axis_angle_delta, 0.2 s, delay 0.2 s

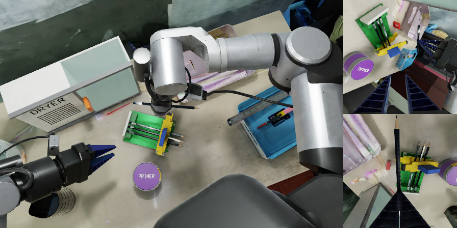R 392 -108 171, 0 3 -100, -80 60 2, 4. L 338 78 207, 0 -83 -56, 35 -53 78, 30. Camera 172 -11 982, 21 -13 -97, -53 -85 0

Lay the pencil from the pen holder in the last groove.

right position: 0.9 -1.7 -5.4; rotation: -0.15 0.07 -0.99 6.9; gripper: 0.0
left position: 0.1 0.0 0.0; rotation: 0.01 0.82 0.58 25.6; gripper: 3.0
